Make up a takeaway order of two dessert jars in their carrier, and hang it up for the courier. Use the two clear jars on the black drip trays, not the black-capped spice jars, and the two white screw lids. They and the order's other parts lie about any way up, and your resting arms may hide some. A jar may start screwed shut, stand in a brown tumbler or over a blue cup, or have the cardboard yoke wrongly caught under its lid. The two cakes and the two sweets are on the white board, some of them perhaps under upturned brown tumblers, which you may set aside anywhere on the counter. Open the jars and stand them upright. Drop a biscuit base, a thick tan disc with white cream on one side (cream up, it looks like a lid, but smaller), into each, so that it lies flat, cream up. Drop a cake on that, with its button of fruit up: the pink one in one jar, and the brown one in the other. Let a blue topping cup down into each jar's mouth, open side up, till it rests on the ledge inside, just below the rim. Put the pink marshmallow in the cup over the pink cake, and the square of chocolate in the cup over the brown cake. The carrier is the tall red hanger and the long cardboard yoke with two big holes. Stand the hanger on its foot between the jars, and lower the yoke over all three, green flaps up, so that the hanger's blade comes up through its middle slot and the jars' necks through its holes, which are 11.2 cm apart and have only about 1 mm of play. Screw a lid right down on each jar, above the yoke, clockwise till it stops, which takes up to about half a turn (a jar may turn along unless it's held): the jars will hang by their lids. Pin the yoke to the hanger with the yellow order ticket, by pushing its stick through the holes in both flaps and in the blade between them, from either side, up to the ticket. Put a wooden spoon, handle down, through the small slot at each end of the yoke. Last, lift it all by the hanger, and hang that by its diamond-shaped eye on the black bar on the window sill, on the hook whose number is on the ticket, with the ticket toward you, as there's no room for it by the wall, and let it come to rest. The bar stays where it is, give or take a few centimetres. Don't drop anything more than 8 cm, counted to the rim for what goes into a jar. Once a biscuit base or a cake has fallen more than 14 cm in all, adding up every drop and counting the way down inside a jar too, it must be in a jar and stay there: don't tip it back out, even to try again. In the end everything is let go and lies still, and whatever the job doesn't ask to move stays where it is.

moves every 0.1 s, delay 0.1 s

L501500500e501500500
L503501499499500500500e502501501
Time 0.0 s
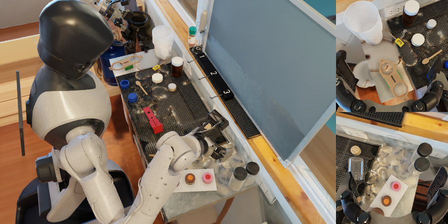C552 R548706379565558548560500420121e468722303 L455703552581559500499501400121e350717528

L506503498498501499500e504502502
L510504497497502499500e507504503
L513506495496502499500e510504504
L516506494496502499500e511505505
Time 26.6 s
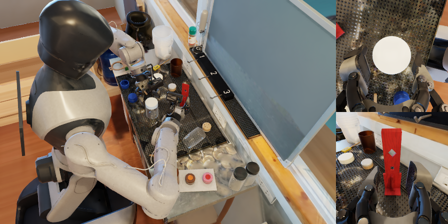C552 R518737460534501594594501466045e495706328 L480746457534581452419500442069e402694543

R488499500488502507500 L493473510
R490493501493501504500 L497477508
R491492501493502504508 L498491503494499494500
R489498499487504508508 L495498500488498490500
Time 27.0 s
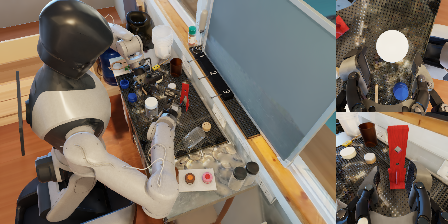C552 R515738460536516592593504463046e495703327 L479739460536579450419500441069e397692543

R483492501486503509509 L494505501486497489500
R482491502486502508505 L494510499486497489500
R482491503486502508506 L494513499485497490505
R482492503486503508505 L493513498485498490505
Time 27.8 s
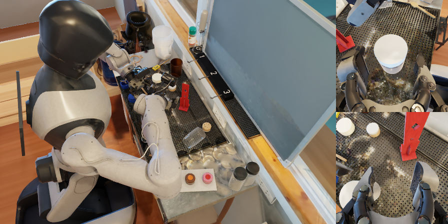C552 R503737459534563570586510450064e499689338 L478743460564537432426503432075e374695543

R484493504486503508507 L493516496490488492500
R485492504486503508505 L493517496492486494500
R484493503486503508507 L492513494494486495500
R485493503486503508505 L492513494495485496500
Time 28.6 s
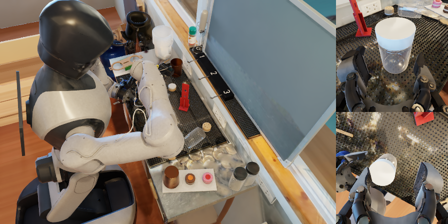C552 R489734458517593532577508437074e497668361 L475753461593511466465502406075e377708541

R492497502491502504500 L495508494497491499500
R494497503492502503500e486479519 L497504494
R490499500490502506500e483477521
R493497501491502504500
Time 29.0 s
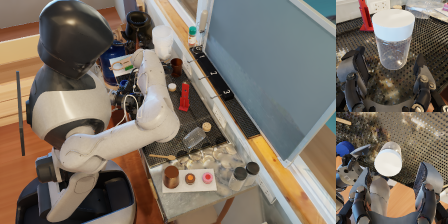C552 R485733459509598517575505434074e493661370 L474756460597508476476500403075e381716539

R497498501495501502500 Le494504498
R496499501496501502500 Le493504498
R495499500495502503500e486485513
R494499500494501503500e483483514
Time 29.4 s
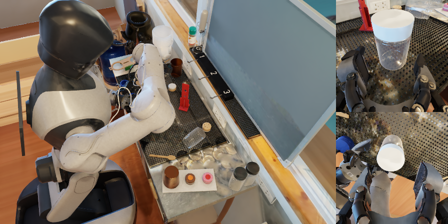C552 R482733458504600508573503432074e489657375 L474756459597508476476500403075e380717539

R499498501495501500500
R496499501495502502500
R495499501495502503500
R497500501497501502500e485488510
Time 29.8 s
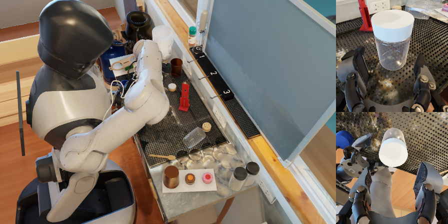C552 R481732458500600501572500430074e484653380 L474756459597508476476500403075e379717539

Re488488505
R505499500 Le496502499
R502499501 Le496502499
R501500501
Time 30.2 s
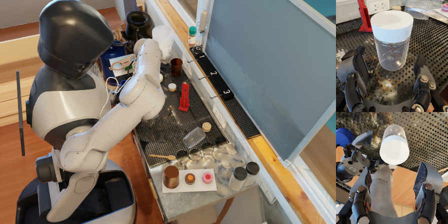C552 R480732458499600498571500430074e481650382 L474756459597508476476500403075e379717539

hold
hold
hold
hold
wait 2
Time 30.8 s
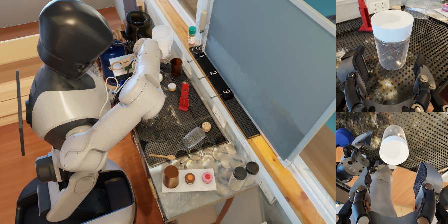C552 R480732458499600499571500430074e481650382 L474756459597508476476500403075e379718539

hold
R501506500 L505501498
R501513499 L511501495
R500518497 L515501495
R499519496e499501503 L516501495
R499512497e494495503 L510501498
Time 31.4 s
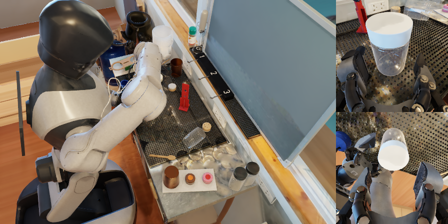C552 R480737458499600499571500430074e482651383 L478756457597509476476500403075e381720538

R501509497 L509500498
R501509499 L509501498e501509496
R500511498 L510500498e500510495
R499508498 L505501499
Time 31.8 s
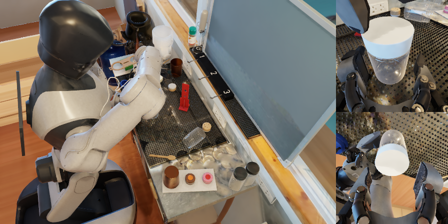C552 R481741458500600499571500430074e481651383 L482756456597508476476500403075e383723537

R499506498e493494504 L505501499
R500506499e491493505 L505502498
R502506498 L505501499
R500505499 L505500499
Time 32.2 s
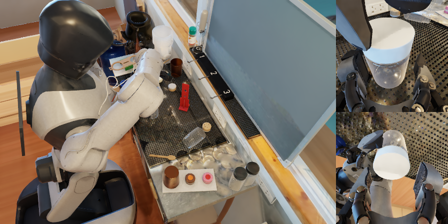C552 R481744457499600499571500430074e480650384 L483757455597508476476500403075e384725536

R499505499 L506500499
R499506499 L506500499e497507496
R499506499e494496504 L505500500e495507496
R499504499500500500460e493495504 L502502501500500500460
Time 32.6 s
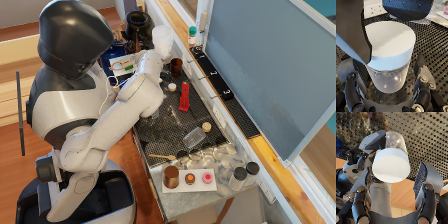C552 R481745457499600499571500430074e480650385 L485756454597508476476500403075e384726535

R502500499500500499460 L501502501500500499460
R500500500500500500460 L500501501500500499460
R500500500500500500460 L500501501500500500460
R501500500500500500460 L500501501500500501460
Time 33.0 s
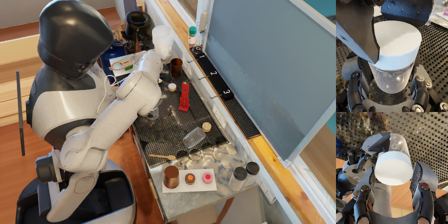C552 R480746457500600499571500430061e479649386 L485756454597507475475500403062e383727534

R501500500500500500460 L501501501500499500460
hold
hold
hold
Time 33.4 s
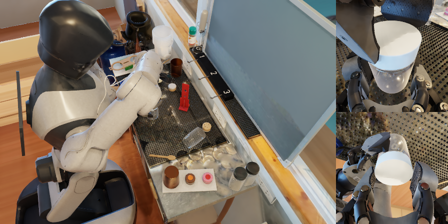C552 R481746457500600499571500430061e478649386 L485757454597507476476500403062e383727534

hold
R500500499499493500490
R500500499499485500490
R500500499499482500490
R500500499500483500490
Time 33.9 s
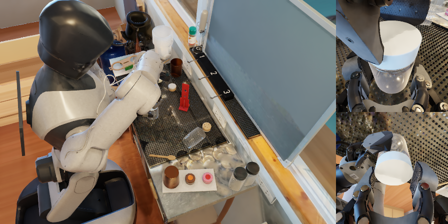C552 R481746457500600499581500441061e478649386 L486757455597507476476500403062e383728534

R500500499500483500490
R500499498499483500490
R500499498499483500490
R500500499500483500490e506505497
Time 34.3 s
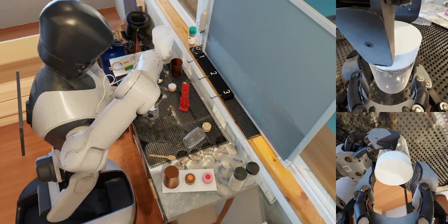C552 R480746457500600499593500464061e478649386 L486757455597507476476500403062e383728534

R501500499500483500490e508506496
R500499499500483500490
R501499498499483500490
R501500498499483500490
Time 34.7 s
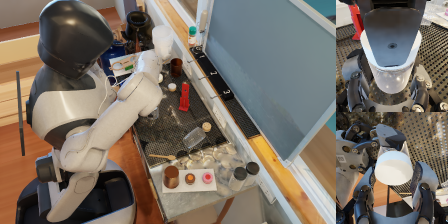C552 R480746457500600499599500489061e479650385 L486757455597507476476500403062e383728534

R501500499500483500490
R501500499500483500490
R502499498500483500490
R502499498499483499490e509508496
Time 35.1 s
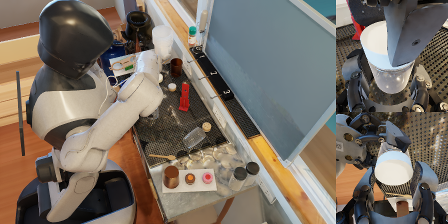C552 R480746457500600500599500515061e480650385 L486757455597507476476500403062e383728534

R502500499499483499490e510509496
R502500499500483500490
R502500499500484500490
R502500499500484500490
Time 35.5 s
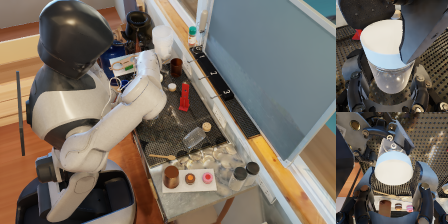C552 R480746456501600499591500540061e483653384 L486757455597507476476500403062e383728534

R503500499500490500490
R503500499
R503500499
R503500499
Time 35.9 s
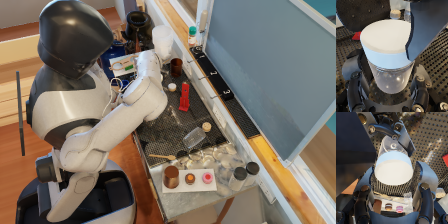C552 R480746456500600499586500551061e483653384 L486757455597507476476500403062e383728534

R503500499
R503500499
R503500499
R503500499
R503501499500501499514
R503501499500501499507
R502500499500523499505
R500500499500545500500
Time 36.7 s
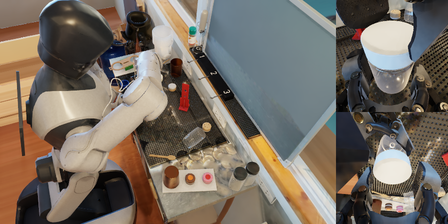C552 R480746457501600500590499544068e483653384 L486757455597507476476500403062e383728534

R500500497499551500500
R500500498499551500500e506506499
R500500500499528500460e507508498
R497501500500506502460
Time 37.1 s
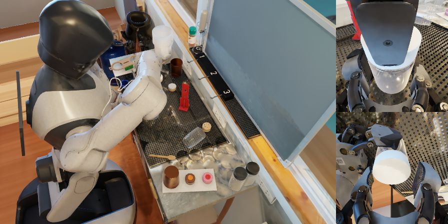C552 R481746457501600499597498477064e483653384 L486757455597507476476500403062e383728534

R501501499500500500460
R501500499500500500460
R501500499500500500460
R501501499500494500490
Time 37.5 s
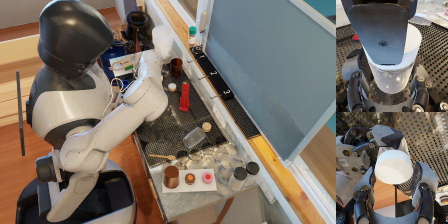C552 R480745457500600499597499474060e484654384 L486757455597507476476500403062e383728534

R501501499500487500490
R501500499500485500490
R501500499499486500490
R501500499499486500490
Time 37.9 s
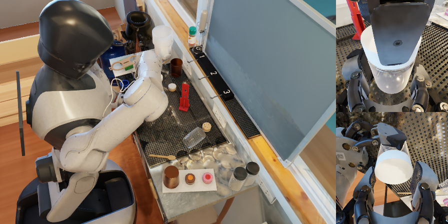C552 R480745457500600499600500492060e484654384 L486757455597507476476500403062e383728534

R501500499500486500490
R501500499500492500490
hold
hold
